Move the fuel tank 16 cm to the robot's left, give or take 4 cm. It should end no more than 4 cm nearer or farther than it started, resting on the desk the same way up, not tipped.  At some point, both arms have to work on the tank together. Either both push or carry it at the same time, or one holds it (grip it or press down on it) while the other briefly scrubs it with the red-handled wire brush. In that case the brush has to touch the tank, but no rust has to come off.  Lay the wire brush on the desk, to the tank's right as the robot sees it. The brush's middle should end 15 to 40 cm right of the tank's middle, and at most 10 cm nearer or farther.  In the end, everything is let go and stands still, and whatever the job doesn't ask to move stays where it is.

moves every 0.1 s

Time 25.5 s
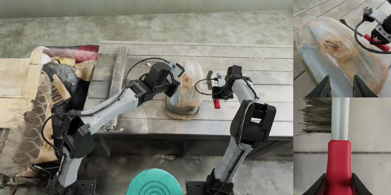C555 R599693390499593536600501502026 L533646379566547558566500425027

R508532495496504499490 L454489490496491502500
R507535492495504499490 L454485489497491501514
R507534492495504499490 L452485488497491501514
R507534492495504499490 L445491485496491503508
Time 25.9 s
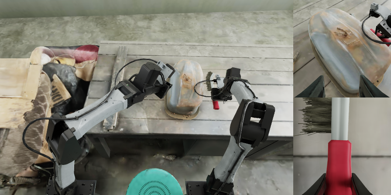C555 R599697390499593536600500502026 L522644375562550560570499429041

R507530492495504499490 L452492489497492502500
R507530492495504499490 L452491488497492502515
R507529491495504499490 L451493486496492502515
R507530491494504499490 L446496484495491503508
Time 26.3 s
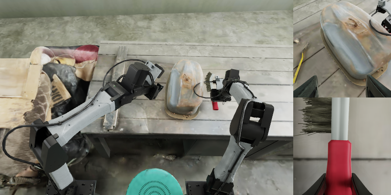C555 R599699391499593537600500502026 L510642372558553562573499432055

R506529490494504499490 L454495486496492502500
R506530489494504500490 L454495485496492502514
R506530489494504499490 L452498484495492503514
R506530489494504499490 L445501482494491504508
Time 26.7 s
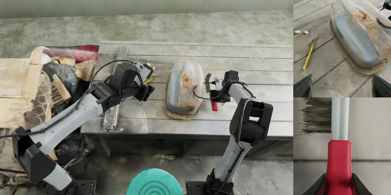C555 R599702391499593537600500502026 L499640369554555564577499436069

R506529490494504499490 L453500485495492503500
R506527489494504499490 L454499483495492503514
R506524489494504499490 L453501482495492504514
R506523489494504499490 L448504480494492504508
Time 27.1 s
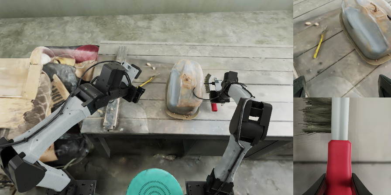C555 R599703391499593537600500502026 L487638366549558565581499441083

R506522488494504499490 L455503482495493504500
R506523488494504500490 L460503483495494503510
R506523488494504500490 L466504484495495503510
R506523488494504500490 L467507484495495504505
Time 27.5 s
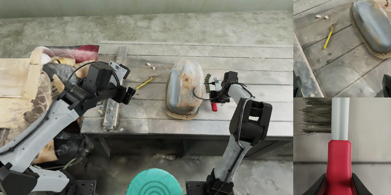C555 R599703391499593537600500501026 L476637364543560567584499446093

R506523488494504499490 L471507484495496503500
R506523488494504500490 L475506484496497503500
R505520489494504499490 L480506487497498503500
R505515492495503499490 L482506488497499502505
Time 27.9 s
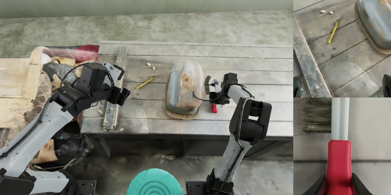C555 R599706390499594535600501500026 L472637362541562567585500448094

R505512492496503499490 L483506488497499502505
R505512492496503499490 L482506488497498502500
R504512492496503499490 L482504487497498502500
R504512492496503499490 L481504487497498502500
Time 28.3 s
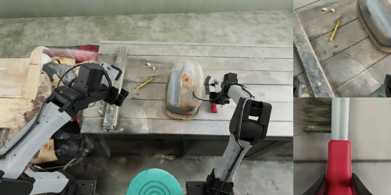C555 R599706390499594535600501500026 L469637361540563566586500449098

R504512492496503499490 L483504488497498502500
R504512492496503499490 L487504489
R505512492496503499490 L490505489
R504511493496502499490 L491504490
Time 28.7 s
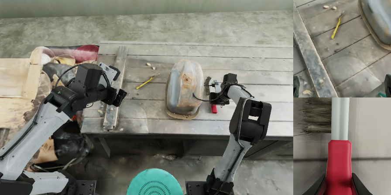C555 R600707389500594534600501499026 L467637361539564566586500449098

R504509495497501499490 L491503490
R503506496 L491503490
R502505497 L491503491
R502505497 L491503491
R502505497 L491503491
R502505497 L491503491
R502505497 L491503491
R502505497 L491503491
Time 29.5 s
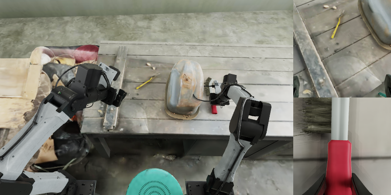C555 R600707389500594533600500499026 L467637361539565566586500449098

R501504497 L491503491
R501504497 L492502492
R501504497 L495502495
R501504497 L498503498
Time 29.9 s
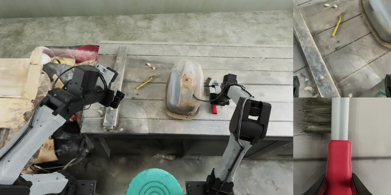C555 R600707389500594533600500499026 L465637359538565566587500450098

R501504497 L499504499
R501504497 L499504499
R501504497 L499504499
R500504497 L499503500
R500504497 L499503500
R500504497 L499502500
R500504497
R500504497 L500502500
R500504497 L500502500
R500504497
R500504497 L500502500
R500504497
R500504497 L500502500
R500504498
R500504497499501500520
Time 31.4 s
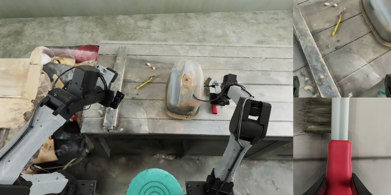C555 R600707389500594533600500499027 L465637359538565566587500450098

R500504498499501500520
R500503498499500500517
hold
hold
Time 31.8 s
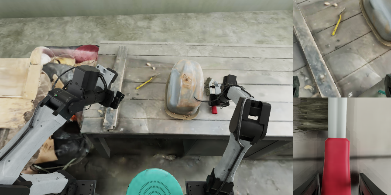C555 R601709388501594533600499498044 L465638358538565565587500450098

R499499499
R498493499500500501516
R499486499500500501516
R497473500506497501508
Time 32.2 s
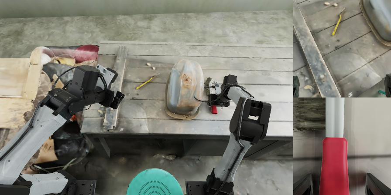C555 R601709388501594533600499498059 L465638358538565565587500450098

R497459500511495502500
R499441505518492502507
R499423515524490502507
R497431520523491501513
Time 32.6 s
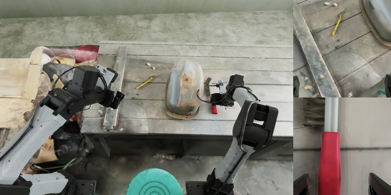C555 R603700387499591542600501500068 L465638358538565565587500450098

R494437528524489502509
R493444533525488503505
R491453543527487503510
R491457553530487502510
